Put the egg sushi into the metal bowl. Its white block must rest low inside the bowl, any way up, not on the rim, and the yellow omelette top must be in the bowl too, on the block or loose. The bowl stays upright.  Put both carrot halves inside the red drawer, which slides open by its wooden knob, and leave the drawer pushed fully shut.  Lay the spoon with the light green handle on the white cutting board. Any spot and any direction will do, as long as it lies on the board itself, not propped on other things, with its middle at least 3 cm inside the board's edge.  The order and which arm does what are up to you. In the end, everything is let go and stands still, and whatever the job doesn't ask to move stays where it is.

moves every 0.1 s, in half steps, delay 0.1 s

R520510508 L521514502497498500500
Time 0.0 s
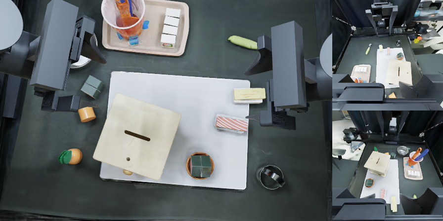C583 R531616270428569500500500600073 L469612273575565490486500401073

R540520516501502502500 L542528504
R581540528500504503500 L579556508493494500500
R609558540 L609582512488492501500
R624568544500504500500 L628600515484492502493
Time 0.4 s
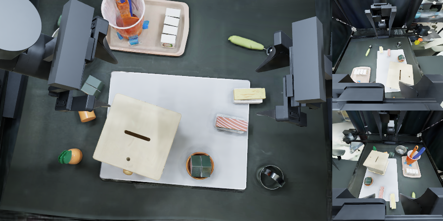C583 R541619274425567503504500600073 L478616274576565490488499401073

R625570542500500500500 L634602513482490498493
R612568531500498497500 L639594510481492494493
R601566522498494494500 L642584507481490491500
R576558507499490491500 L649574507479490488495
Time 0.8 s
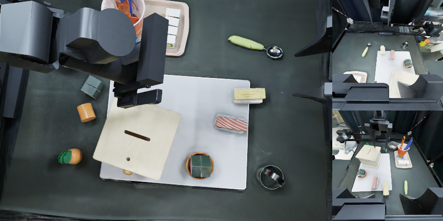C583 R559625283422562509510499599073 L497636277573568490494492401065

R562556501496490488500 L653566509480490485500
R538546488494486487500 L650566512480490485500
R523538484494488487500 L643570512481490487500
R514534485494490487500 L623566511481490491500
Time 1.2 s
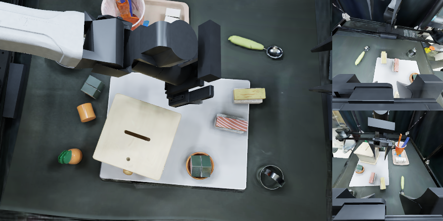C583 R565627285421560509509498600073 L520648279577563489498485401059

R512532486495492489500 L605562509483490493500
R514532488495494489500 L578548506487492495496
R514532488494496487500 L559540507488494496500
R510526490493498490500 L534528503492496499500
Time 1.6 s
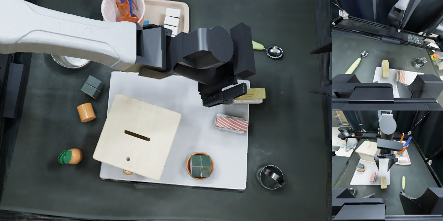C583 R566629284422562506506498600073 L534656280579560489502480402053

R507516495495498493500 L517522503493498500500
R503508498 L505520504494498502500
L502520503495498503500
L503522505
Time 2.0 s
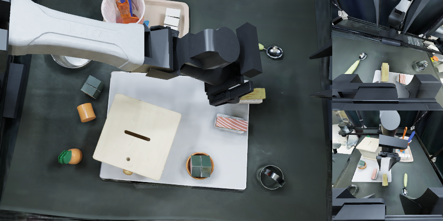C583 R567631283424565504505500600073 L536656280580559489502478402053

L502522506
L501522504
L497518502
L497510500
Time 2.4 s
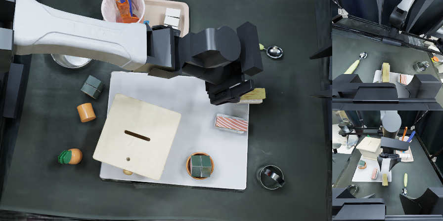C583 R567631283424565504505500600073 L537658281579560489503477403053

L498504497
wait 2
L509510499
L519520499
L532532497
L541540496500498500500
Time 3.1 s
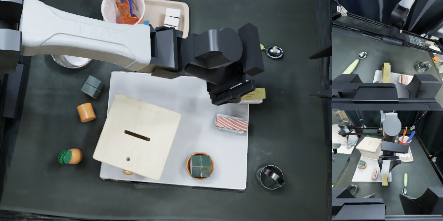C583 R567631283424565504505500600073 L539661281579560488503477403053

L543538494
L542534497502496499500
L536526499
L532522500502494499500
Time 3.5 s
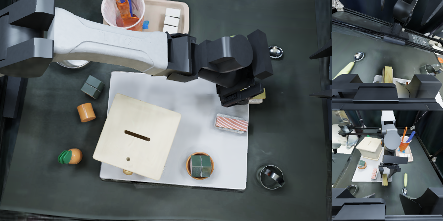C583 R567631283424565504505500600073 L546668281579560488504476403053

L525518497
L518516497
L509512496
L504510495
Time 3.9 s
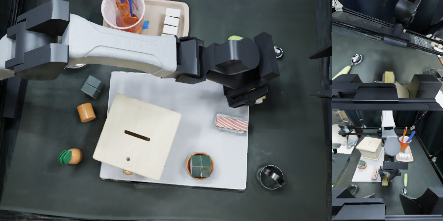C583 R567631283424565504505500600073 L550670281580558489505475403053

L500510497
L498512497503498505500
L496510498503498505500
L496510498503498505500
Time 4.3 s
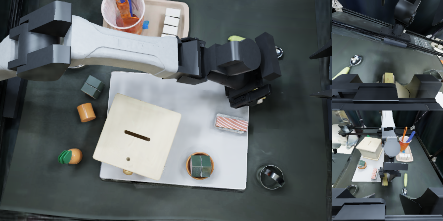C583 R567631283424565504505500600073 L550670280581558489504475403053

L494510499503498505500
L493510497503498505500
L493508497503498505500
L493508497
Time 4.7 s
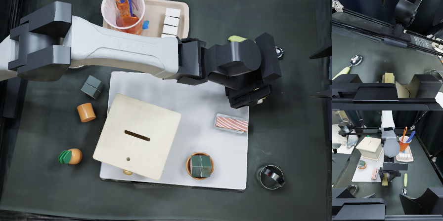C583 R567631283424565504505500600073 L550670281581558490505476403053

L493508497
L494508499
L494508499
L494508499
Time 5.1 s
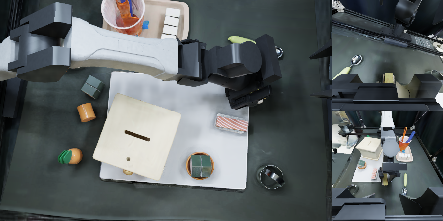C583 R567631283424565504505500600073 L550670280580559491506477403053

L494508499
L494508499
L494508499
L494508499
L494508499
L496506501
L496506501
L496506501
L496506501
L496506501
L496506501
L496506501
L496506501
L496506501500500503465
L496506501500500503465
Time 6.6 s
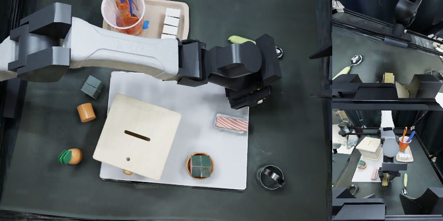C583 R567631283424565504505500600073 L550671281580559492506478403042

L498504497498500501476
L499502496497500500482
L499502496497500500482
L499502496497500500482
L499476496
L499450496
L479432498498504501490
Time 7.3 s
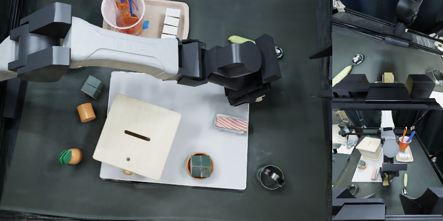C583 R567631283424565504505500600073 L549671281579560492507478403037

L461416500498508501490
L420412508502516499490
L391408516503522493490
L372402524504528488490
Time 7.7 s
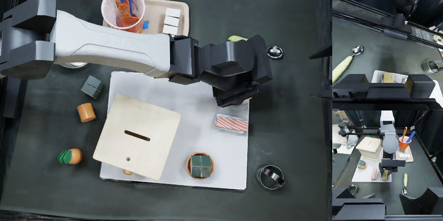C583 R567631283424565504505500600073 L533670279570570486504476403036

L377394533506532481490
L387386538508534473490
L391382533510536469490
L390386528509540467490
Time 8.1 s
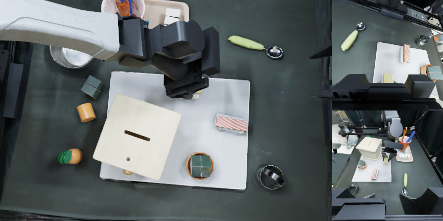C583 R567631283424565504505500600073 L504666283561575476494475404036

L386394526510540469490
L381408530511540470490
L374420533512540475490
L370430538513542476490
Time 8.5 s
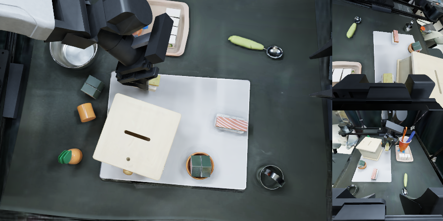C583 R567631283424565504505500600073 L479658287557574466478474406036

L367438545514542478490
L369450558515544480490
L370462565516544481490
L390474570515542482490
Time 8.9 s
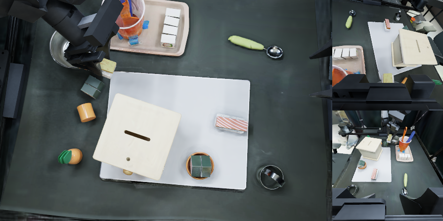C583 R567631283424565504505500600073 L454653296552575458464475410036

L407484566515540482490
L440486554515536480490
L471484550515532477490
L504480541519524475490
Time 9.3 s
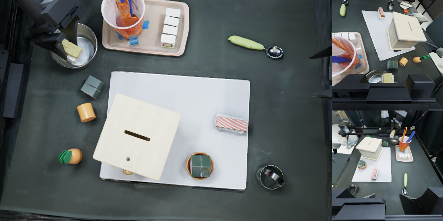C583 R567631283424565504505500600073 L437654302545574450455471416036

L523476535520516473490
L531476534520510473490
L535476536520506476490
L537476538520504476490
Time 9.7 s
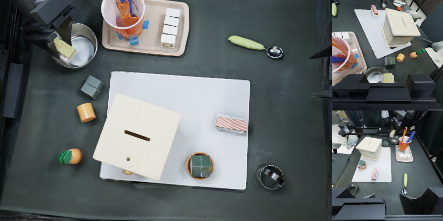C583 R567631283424565504505500600073 L436654302542573447449471419036

L537476538520502476490
L533480536517500478490
L525486529515500482490
L518490519511500488490
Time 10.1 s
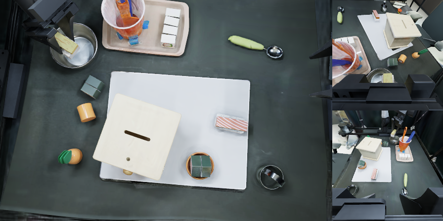C583 R567631283424565504505500600073 L439652305547573450446479418036

L512494511507500493490
L505498504
hold
hold
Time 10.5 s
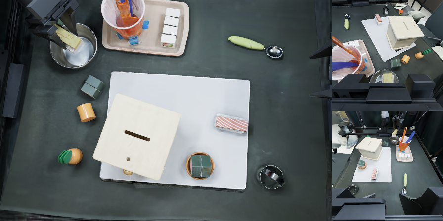C583 R567631283424565504505500600073 L441651307550573453445484418036

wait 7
L497512502
L495524503
L496542505
L493558505
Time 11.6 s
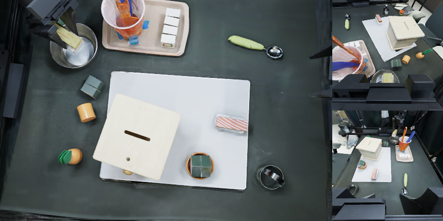C583 R567631283424565504505500600073 L441652307550573453446485417036

L496568505
L499568506
L503560508
L504552509
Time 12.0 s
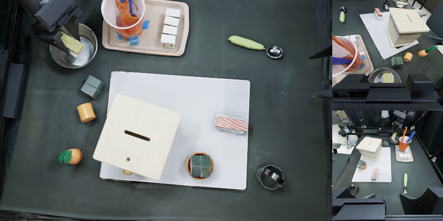C583 R567631283424565504505500600073 L440661307549573452446482418036

L504542509
L502534506
L501526504
L497522502
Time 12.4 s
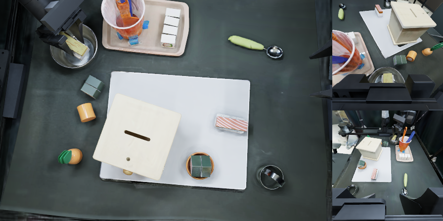C583 R567631283424565504505500600073 L440665308550573453446484417036

L496518501
L494518499
L493516497
L493516497
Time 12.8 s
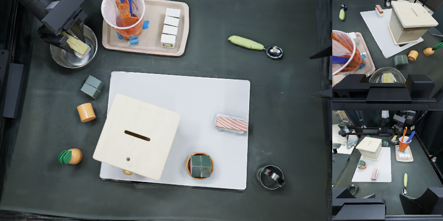C583 R567631283424565504505500600073 L441665308551573454446485417036

L493514497498502504514
L496508498500502503509
L500502500500500500508
L500500500500500500494
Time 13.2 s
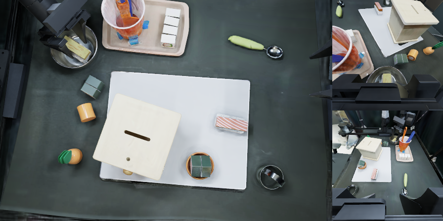C583 R567631283424565504505500600073 L440667308549573452446483418043

hold
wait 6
L499472498
L500444500
L501412492504504502500
